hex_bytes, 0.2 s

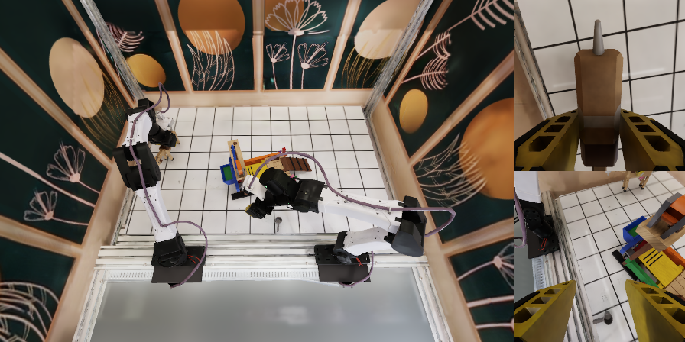R -25 758 330, -65 72 23, 35 1 94, 62. L -413 857 648, 4 97 22, 99 -1 -16, 40. Camera 951, -1 86 51, 100 1 0

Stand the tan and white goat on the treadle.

8008008008008008005438007FB806800800800FFF
